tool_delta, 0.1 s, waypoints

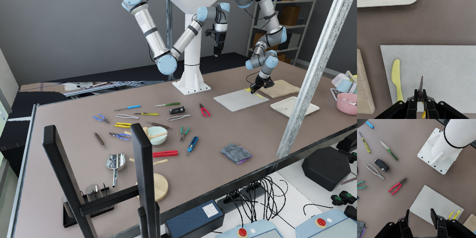R 271 432 1392, 0 100 0, 48 0 88, 53. L 603 736 1475, -15 94 30, -89 1 -46, 15. Camera 789, 0 56 83, 100 0 0

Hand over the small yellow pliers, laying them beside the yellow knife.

R458458543501501533499 L500500500499500499485
